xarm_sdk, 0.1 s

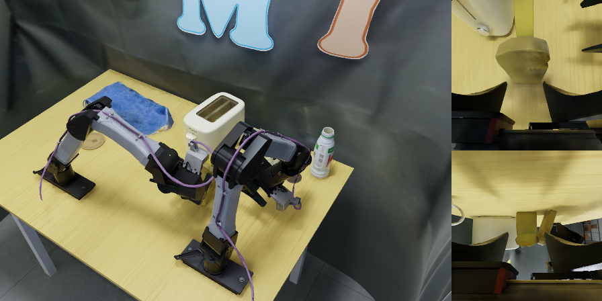R 279 -241 89, 0 59 -81, -100 2 1, 86. L 169 -114 70, 78 2 -63, -2 -100 -6, 87. Camera -506 -673 1065, 61 39 -69, 54 -84 0
right.set_servo_cartesian([278.7, -240.8, 88.7, 179.3, 35.9, -91.3])
right.set_gripper_position(838)
left.set_servo_cartesian([169.3, -114.0, 69.9, -174.4, -50.9, -5.4])
left.set_gripper_position(846)

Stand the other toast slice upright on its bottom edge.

right.set_servo_cartesian([278.6, -240.6, 88.8, 179.3, 36.0, -91.3])
right.set_gripper_position(850)
left.set_servo_cartesian([133.2, -122.3, 94.6, -180.5, -52.5, -0.2])
left.set_gripper_position(850)
